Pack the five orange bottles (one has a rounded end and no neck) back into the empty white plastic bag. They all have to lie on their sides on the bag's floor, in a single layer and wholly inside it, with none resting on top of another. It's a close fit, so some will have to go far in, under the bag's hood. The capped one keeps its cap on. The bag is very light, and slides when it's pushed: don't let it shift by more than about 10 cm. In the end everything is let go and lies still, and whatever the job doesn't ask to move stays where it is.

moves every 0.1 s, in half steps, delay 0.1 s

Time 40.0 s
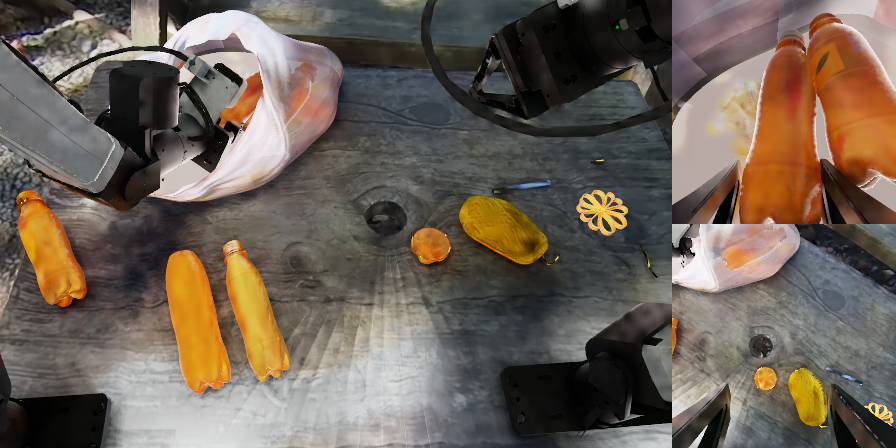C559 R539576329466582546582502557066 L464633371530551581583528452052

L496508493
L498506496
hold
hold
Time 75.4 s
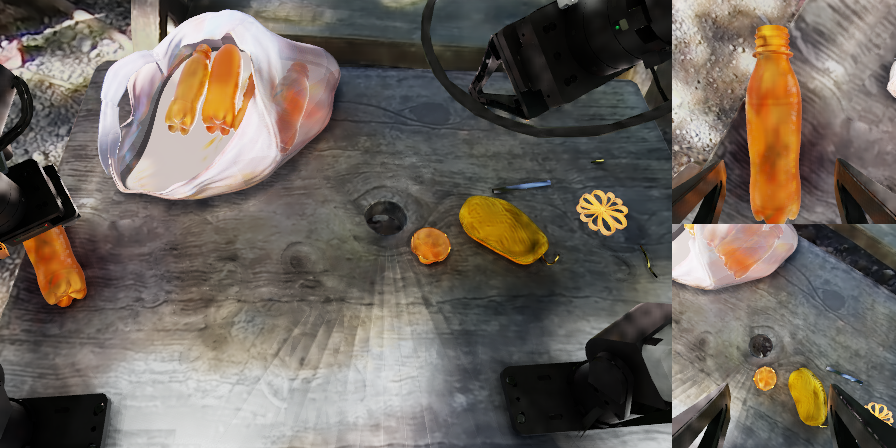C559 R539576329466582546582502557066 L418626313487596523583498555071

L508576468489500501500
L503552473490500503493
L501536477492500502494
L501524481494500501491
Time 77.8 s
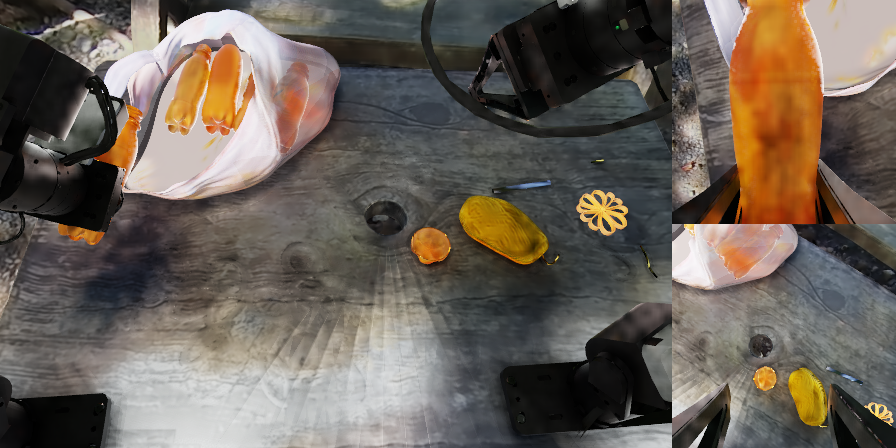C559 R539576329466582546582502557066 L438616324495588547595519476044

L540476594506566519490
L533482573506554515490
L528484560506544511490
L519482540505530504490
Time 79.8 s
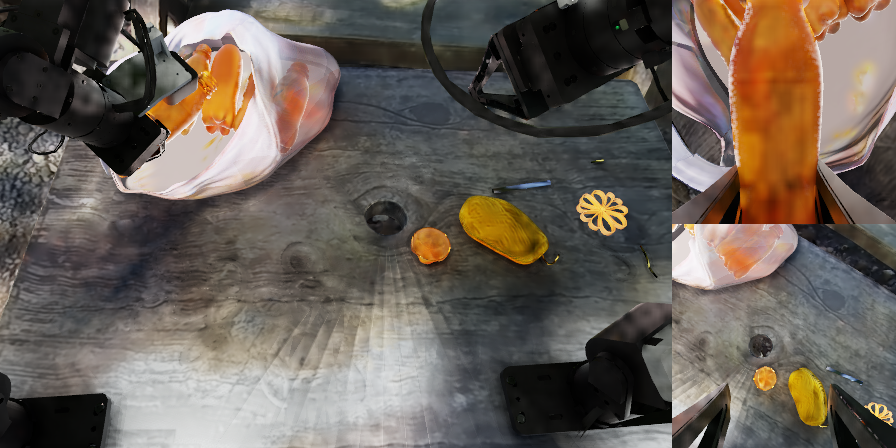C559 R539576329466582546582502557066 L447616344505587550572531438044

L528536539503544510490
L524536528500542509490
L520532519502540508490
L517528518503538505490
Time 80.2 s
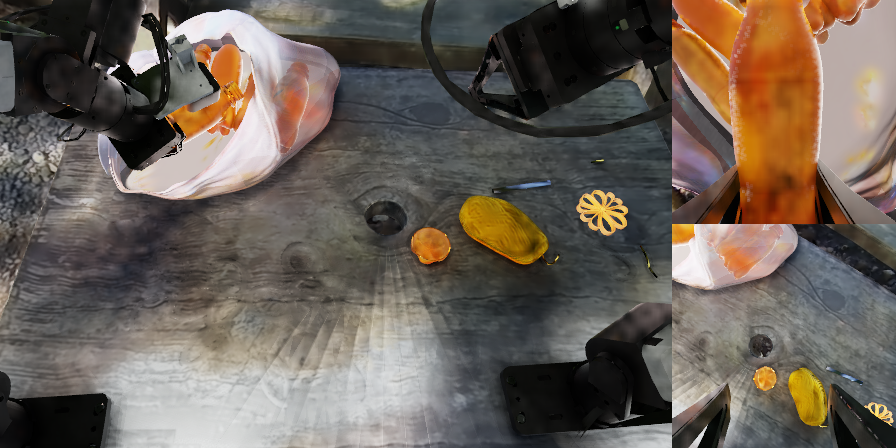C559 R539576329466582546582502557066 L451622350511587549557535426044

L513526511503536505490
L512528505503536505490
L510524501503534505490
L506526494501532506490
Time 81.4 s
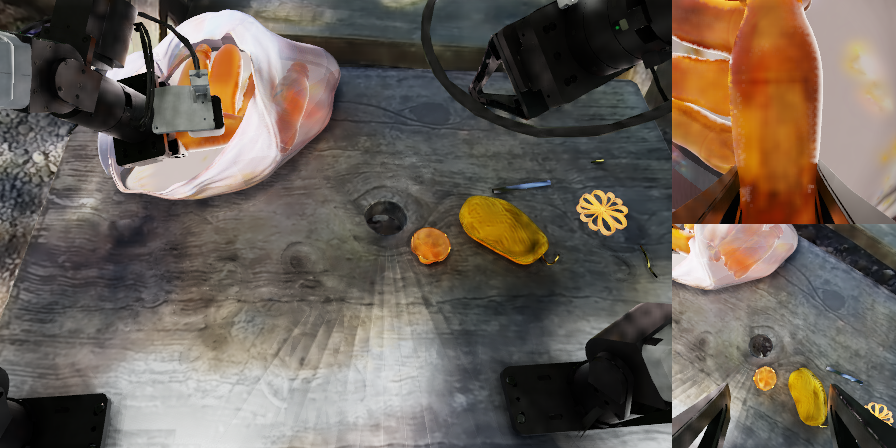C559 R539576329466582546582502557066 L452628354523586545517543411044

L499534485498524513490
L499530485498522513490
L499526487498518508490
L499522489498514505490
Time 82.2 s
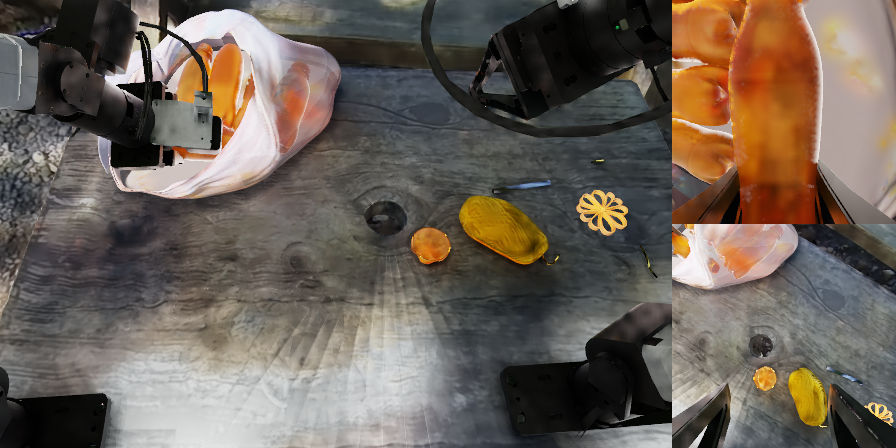C559 R539576329466582546582502557066 L452631354522587543500544410044

L499530487
L499532485
L499534482494500501490
L498532480491500500490
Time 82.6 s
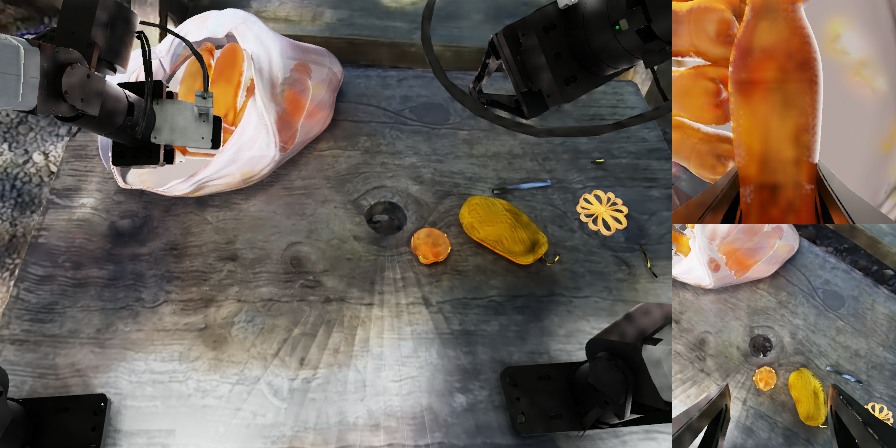C559 R539576329466582546582502557066 L452631355523587545499546411044

L497532479491500500514
L497532479491500500509
L497530479491500500505
L499514485
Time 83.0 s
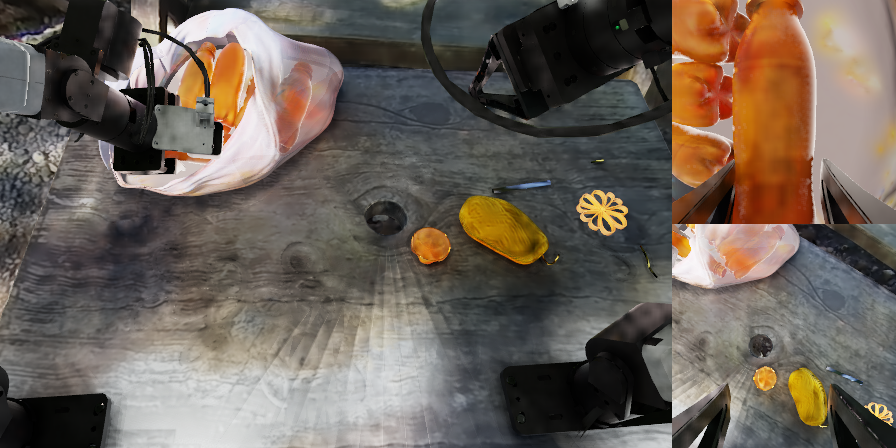C559 R539576329466582546582502557066 L452634353522588542499544410053

L502502495
hold
L503496501
L501496502
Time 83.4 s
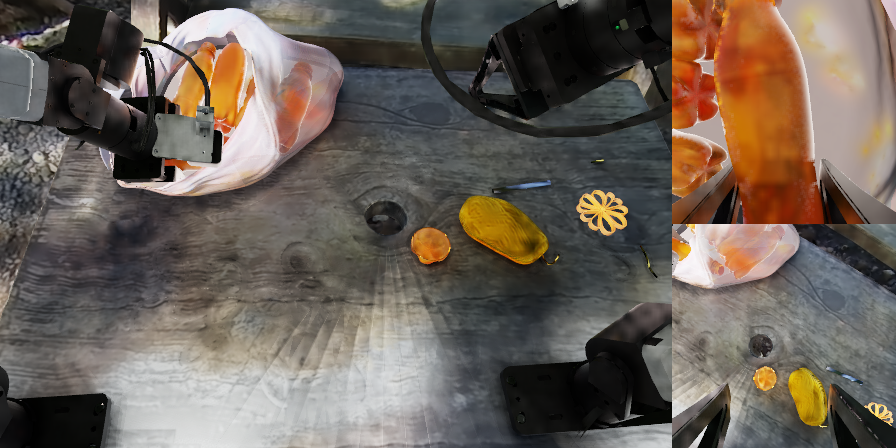C559 R539576329466582546582502557066 L452636352522589541499542409052

L501496502
L501496502
L501496502
L501496502
L501496502
L501496502
L501496502
L501496502
hold
hold
L501496502
L501496502
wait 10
L501482502499494498500
L503464501499488494500
L503440501498480488500
L506422506499474485500
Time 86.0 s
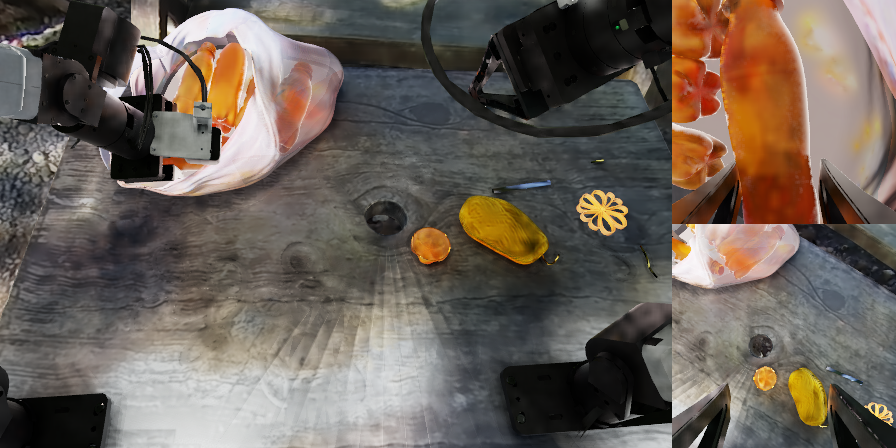C559 R539576329466582546582502557066 L451633351522589540503541409052

L502408499498466480500
L495402491496460477500
L483398477493450470500
L474394469491440464500
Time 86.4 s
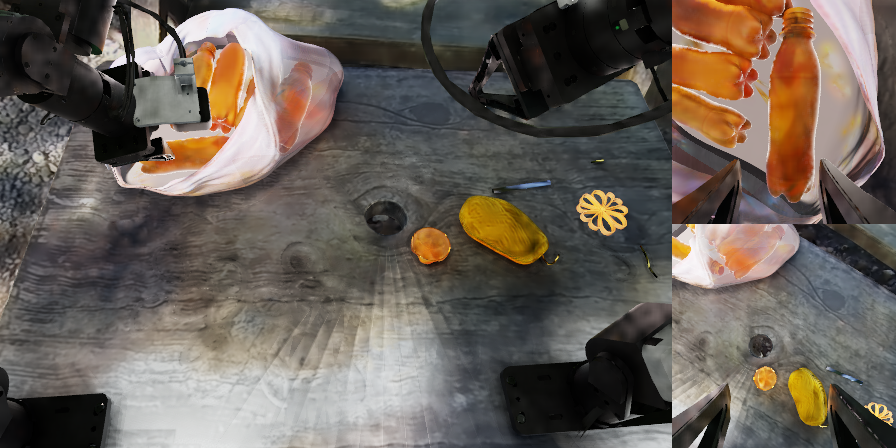C559 R539576329466582546582502557066 L451619348523588542521537410052

L462400459488432458500
L455406456488428457500
L455418456485430456500
L456426458486432458500
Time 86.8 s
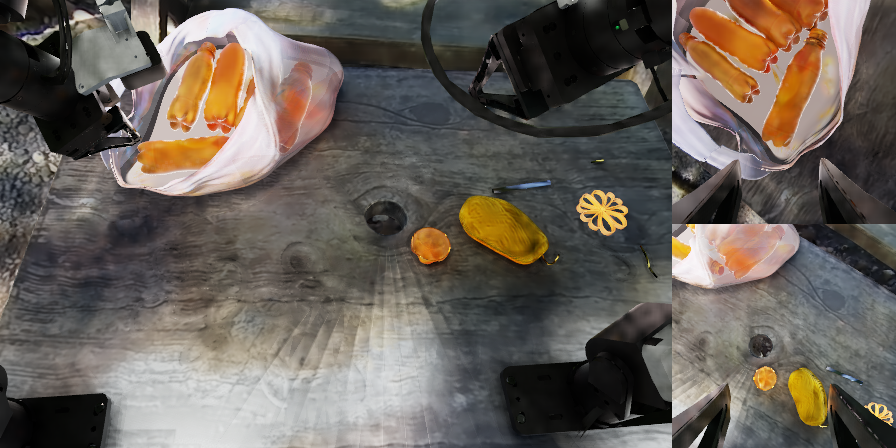C559 R539576329466582546582502557066 L444603339524586545556525421052

L463438466488440461500
L467446470488448466500
L476458477491458471500
L480464481492466477500
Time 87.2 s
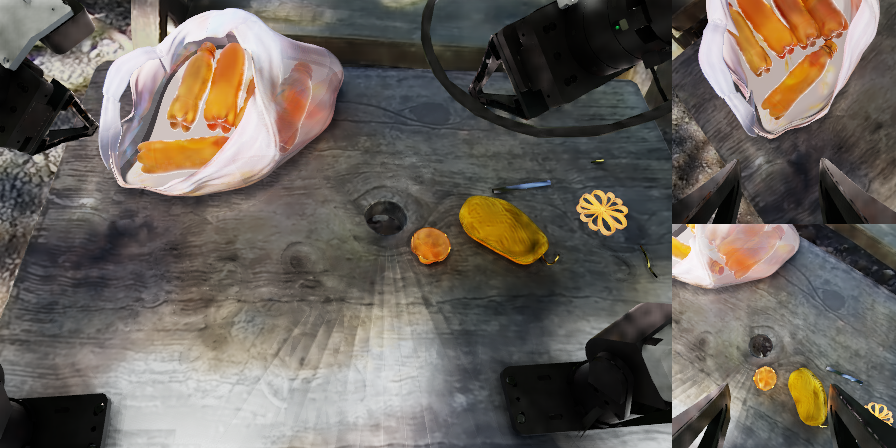C559 R539576329466582546582502557066 L436594332525584547581509441052

L490476490494478485500
L495484498497488490500
L497492504497494495500
L497496504
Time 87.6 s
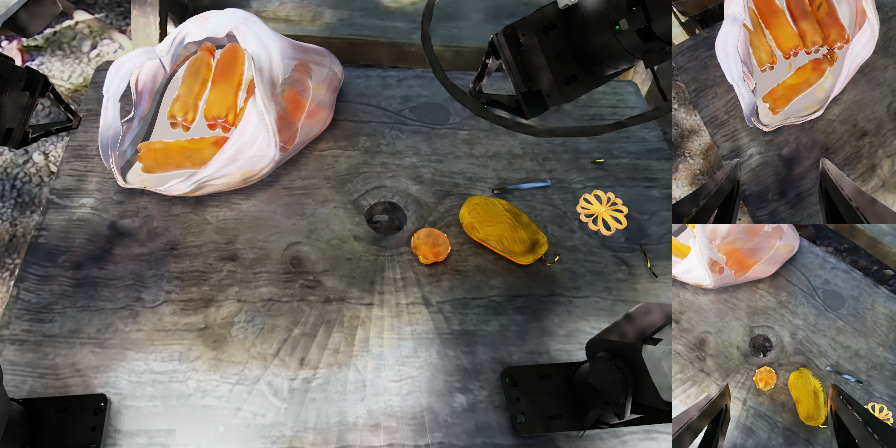C559 R539576329466582546582502557066 L435590330526583549587501451052

L497496504
L497496504
L497498504
L497502504
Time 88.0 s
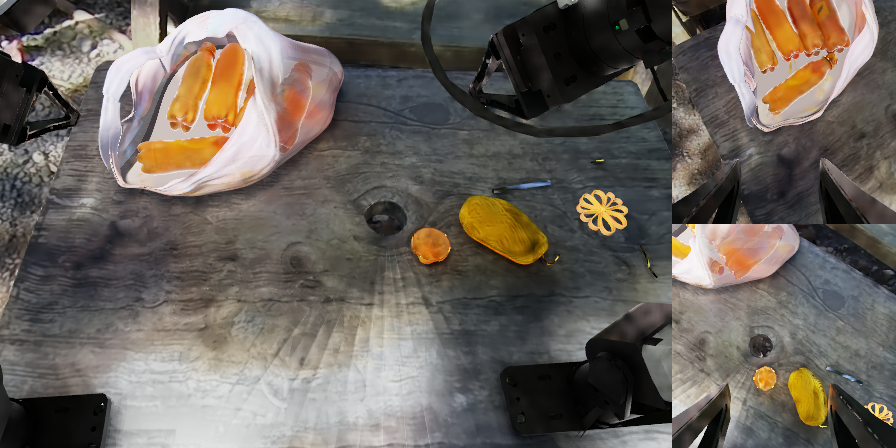C559 R539576329466582546582502557066 L435590330527583549587501452052

L498504501
L500504500
hold
hold
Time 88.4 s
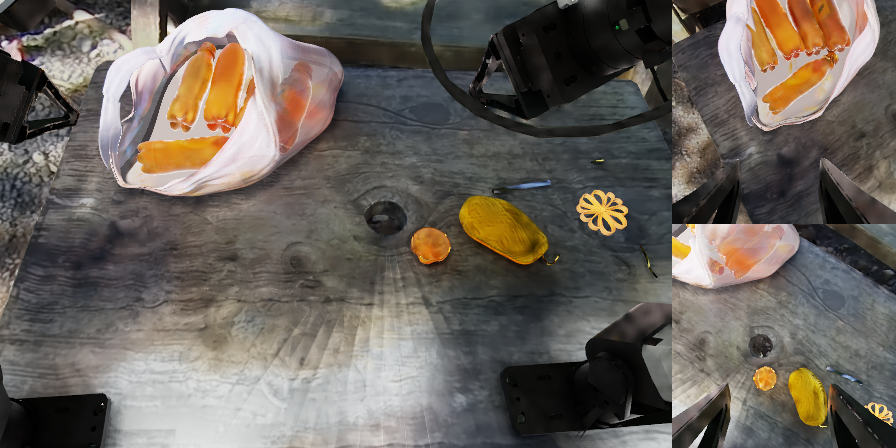C559 R539576329466582546582502557066 L434590330527584548588500452052

hold
hold
hold
hold
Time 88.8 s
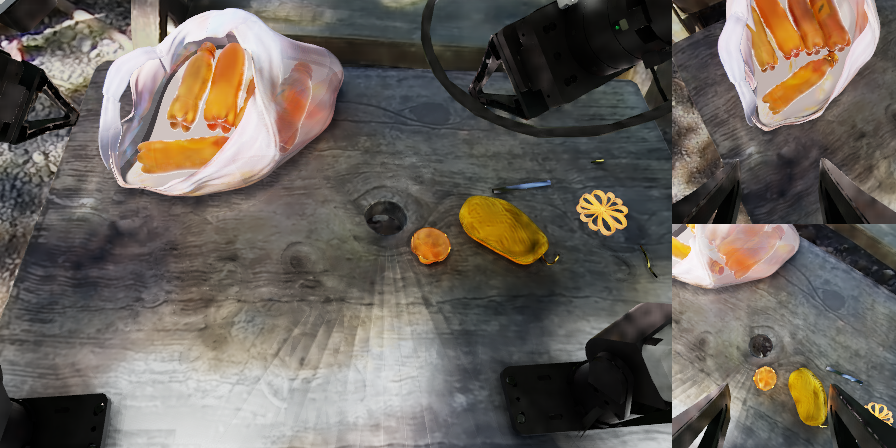C559 R539576329466582546582502557066 L434590330527584548588500452052

hold
hold
hold
hold
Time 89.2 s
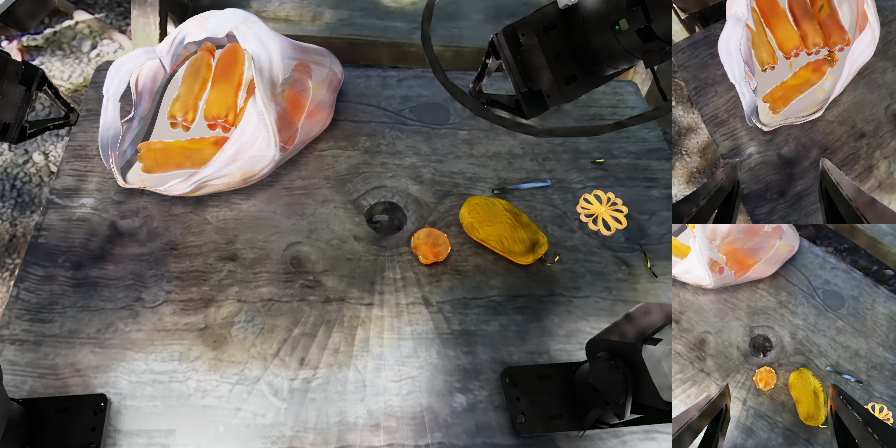C559 R539576329466582546582502557066 L434590330527584548588500452052

hold
hold
hold
hold
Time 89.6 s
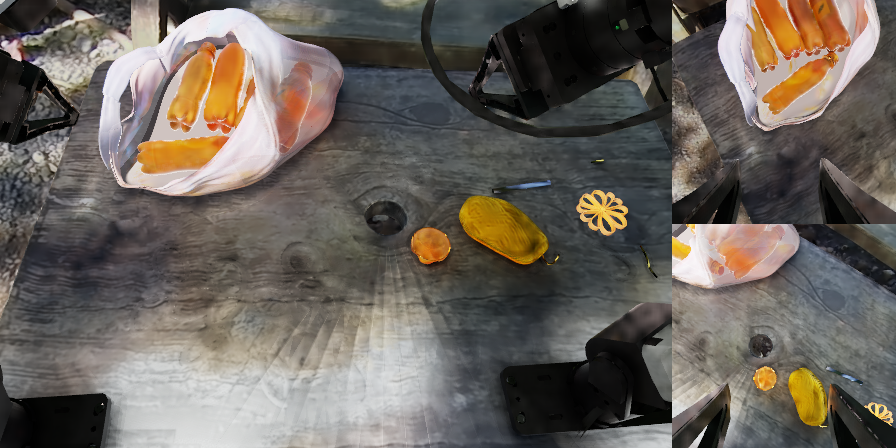C559 R539576329466582546582502557066 L434590330527584548588500452052

done
